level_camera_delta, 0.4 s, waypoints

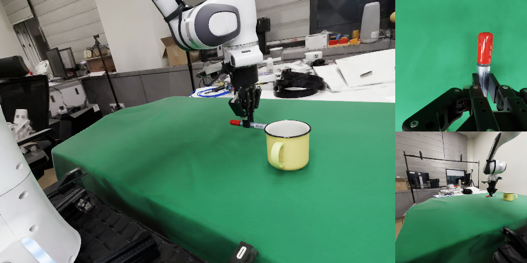R 106 252 629, 0 100 1, 68 0 73, 16. Camera 306, -6 38 92, 99 17 0

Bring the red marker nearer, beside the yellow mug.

R485497479499461500484
